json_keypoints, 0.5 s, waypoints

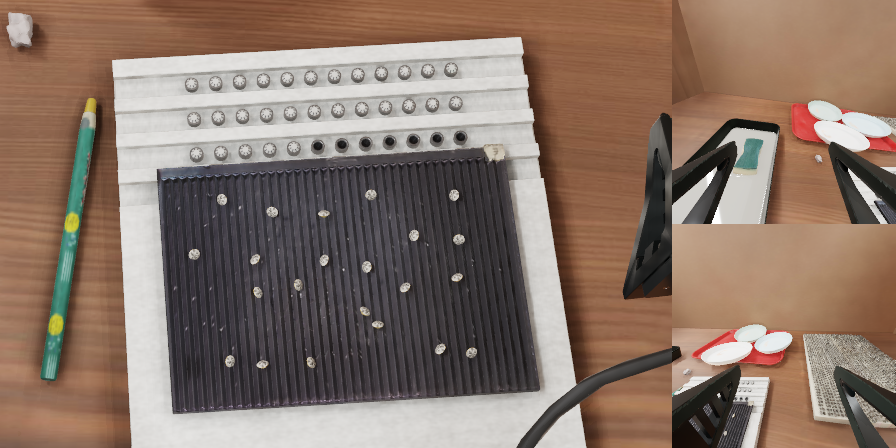R 243 -227 185, 99 14 -3, 14 -99 -4, 95. L 243 265 178, 100 5 -9, 6 -99 11, 95. Camera 4 8 730, 33 -7 -94, 1 -100 7
{"right": {"points": [124.3, -244.2, 188.5, 234.9, -170.0, 187.0, 251.2, -284.1, 182.6]}, "left": {"points": [123.9, 259.5, 188.3, 246.5, 207.7, 184.7, 240.1, 322.2, 171.6]}}

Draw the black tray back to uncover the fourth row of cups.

{"right": {"points": [133.6, -223.8, 204.3, 240.1, -148.2, 178.6, 257.7, -262.2, 174.8]}}
